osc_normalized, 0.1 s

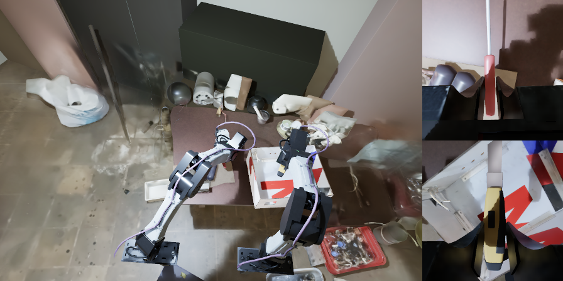R 387 -315 205, 53 -25 -81, -43 -90 -1, 30. L 463 -38 70, 57 19 -80, 34 -94 1, 15. Camera -98 7 1093, 54 1 -84, 7 -100 3

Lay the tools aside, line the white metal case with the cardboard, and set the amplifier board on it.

[0.000, 0.000, 0.000, 0.000, 0.000, 0.000, 1.00, 0.070, 0.025, -0.010, 0.002, 0.008, -0.018, 1.00]
